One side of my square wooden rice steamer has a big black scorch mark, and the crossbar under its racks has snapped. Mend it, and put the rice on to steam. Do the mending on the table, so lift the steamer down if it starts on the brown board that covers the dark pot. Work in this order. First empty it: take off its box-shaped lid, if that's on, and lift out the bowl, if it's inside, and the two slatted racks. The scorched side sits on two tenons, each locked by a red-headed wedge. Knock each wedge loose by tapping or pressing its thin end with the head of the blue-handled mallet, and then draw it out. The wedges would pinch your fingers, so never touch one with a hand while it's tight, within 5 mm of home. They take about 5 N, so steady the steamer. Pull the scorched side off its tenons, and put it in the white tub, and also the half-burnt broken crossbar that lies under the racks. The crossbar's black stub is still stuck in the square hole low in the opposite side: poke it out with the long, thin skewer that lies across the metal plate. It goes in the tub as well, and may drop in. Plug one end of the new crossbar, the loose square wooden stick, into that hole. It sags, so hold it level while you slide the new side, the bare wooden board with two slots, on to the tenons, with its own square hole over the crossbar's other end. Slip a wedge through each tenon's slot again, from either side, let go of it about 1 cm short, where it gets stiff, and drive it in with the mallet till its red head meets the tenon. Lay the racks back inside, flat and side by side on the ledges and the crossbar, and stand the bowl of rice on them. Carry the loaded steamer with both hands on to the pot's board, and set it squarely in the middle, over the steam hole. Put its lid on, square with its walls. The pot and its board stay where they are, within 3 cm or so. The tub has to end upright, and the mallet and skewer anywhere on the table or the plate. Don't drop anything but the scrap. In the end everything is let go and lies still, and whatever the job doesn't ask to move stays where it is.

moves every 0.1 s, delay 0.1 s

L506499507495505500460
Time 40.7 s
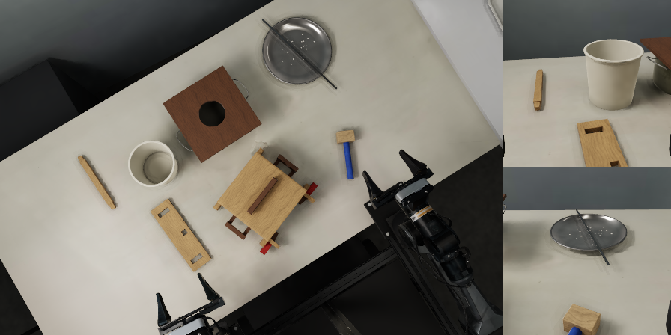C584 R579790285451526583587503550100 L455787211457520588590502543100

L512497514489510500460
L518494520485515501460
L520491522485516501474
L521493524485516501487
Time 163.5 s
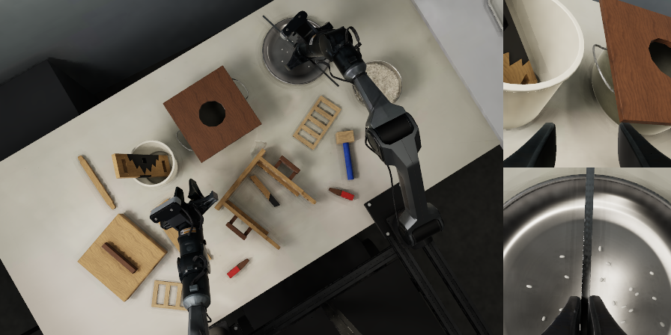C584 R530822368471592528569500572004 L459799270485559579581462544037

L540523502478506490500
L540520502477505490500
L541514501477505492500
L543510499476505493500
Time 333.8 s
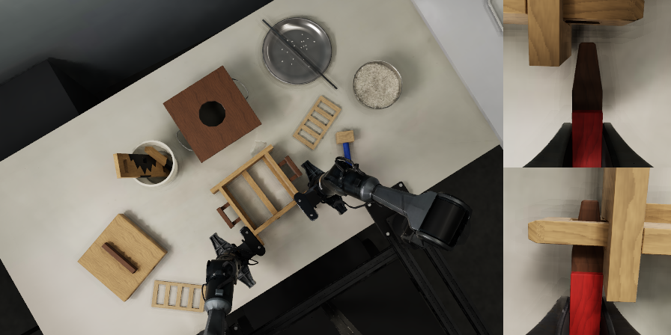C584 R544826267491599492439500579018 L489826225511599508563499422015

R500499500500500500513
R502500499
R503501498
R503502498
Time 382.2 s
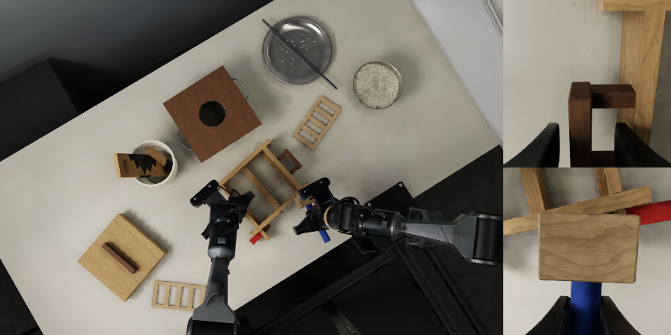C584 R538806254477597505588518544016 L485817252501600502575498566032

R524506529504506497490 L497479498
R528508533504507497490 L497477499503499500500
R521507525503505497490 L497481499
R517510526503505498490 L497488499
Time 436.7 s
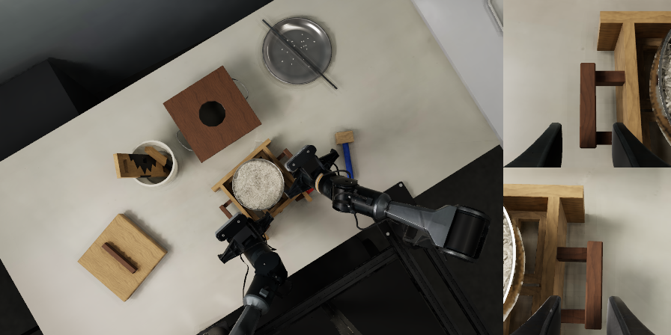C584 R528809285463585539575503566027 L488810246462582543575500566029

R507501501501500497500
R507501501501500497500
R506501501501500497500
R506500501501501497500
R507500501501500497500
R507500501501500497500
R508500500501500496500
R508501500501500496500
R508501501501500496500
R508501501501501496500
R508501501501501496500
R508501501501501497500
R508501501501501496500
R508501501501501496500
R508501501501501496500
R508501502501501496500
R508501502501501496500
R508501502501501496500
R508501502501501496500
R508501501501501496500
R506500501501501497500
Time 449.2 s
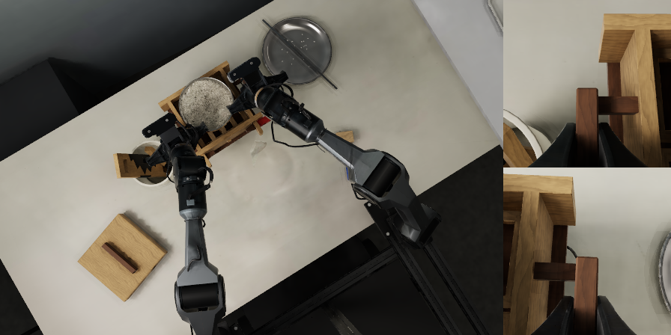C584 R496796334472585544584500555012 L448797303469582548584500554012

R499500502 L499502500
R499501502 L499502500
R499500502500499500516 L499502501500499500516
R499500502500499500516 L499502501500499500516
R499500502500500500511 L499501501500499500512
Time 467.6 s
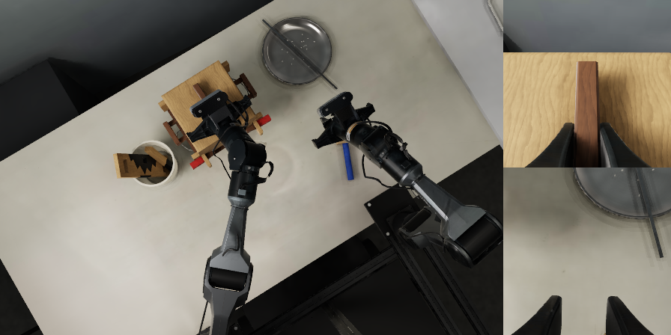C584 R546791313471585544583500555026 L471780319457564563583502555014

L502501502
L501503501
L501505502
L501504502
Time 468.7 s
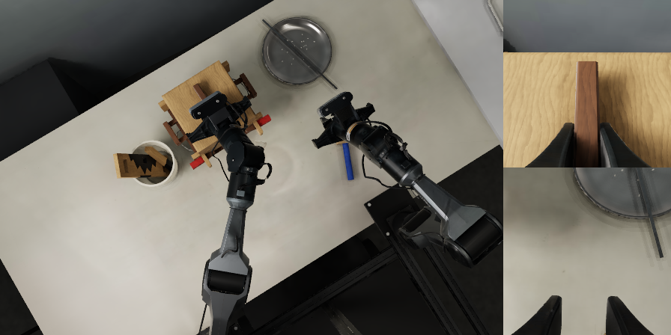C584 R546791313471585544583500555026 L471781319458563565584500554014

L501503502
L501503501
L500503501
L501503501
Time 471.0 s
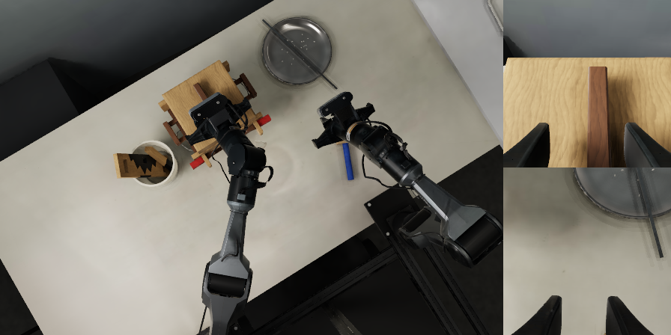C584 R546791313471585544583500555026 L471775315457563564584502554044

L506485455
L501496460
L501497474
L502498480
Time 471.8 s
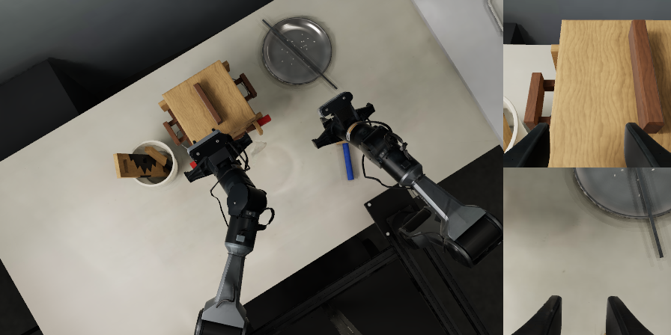C584 R546791313471585544583500555026 L471772295457564564584502555044

L503498489501501500500
L503497490
L503498491
L502498490
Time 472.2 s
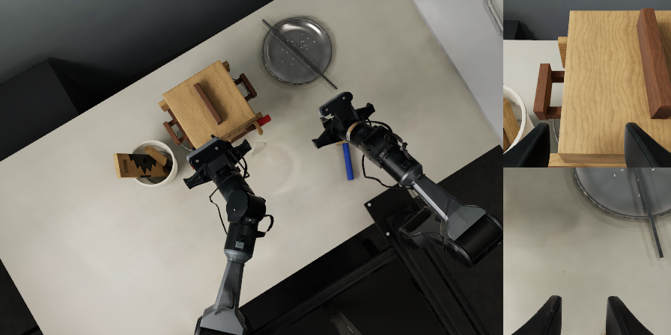C584 R546791313471585544583500555026 L471773292457564564584502555044

L502498492
L503496495
L503495497
L504495498
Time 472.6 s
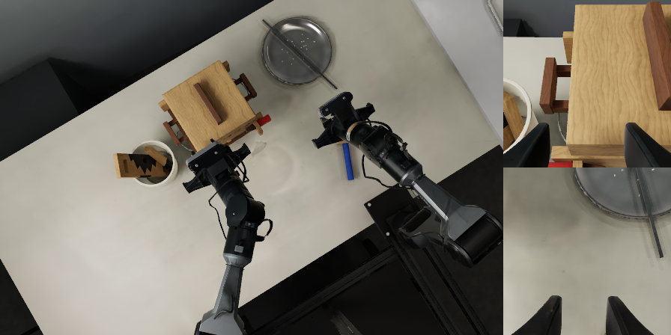C584 R546791313471585544583500555026 L471773290457564564584502555044

L504495498
L503495498
L503495498
L504495498
L503495498
L503496498
L503495498
L503495498
L503495498
L503495498
L503495498
L503496498
L502498499
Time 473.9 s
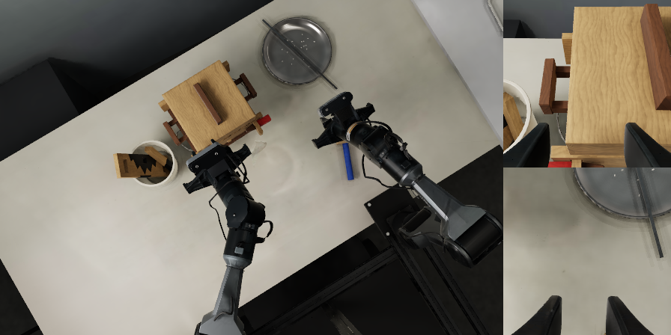C584 R546791313471585544583500555026 L471772290457563564584501554044

hold
hold
hold
hold
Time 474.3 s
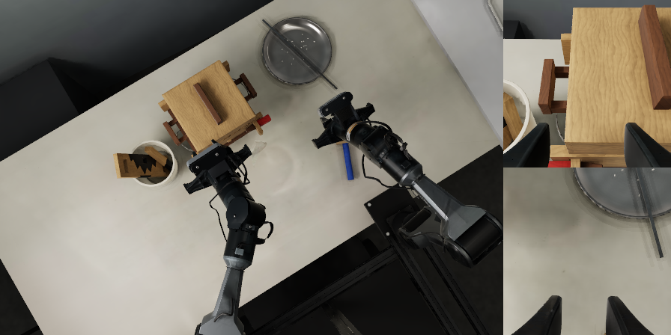C584 R546791313471585544583500555026 L471772290457563565584501554044

hold
hold
hold
hold
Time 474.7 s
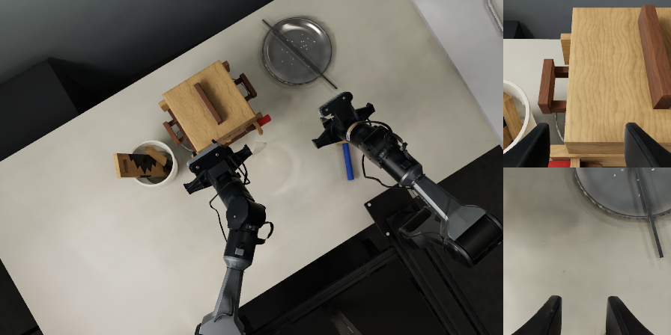C584 R546791313471585544583500555026 L471772290457563565584501554044

done
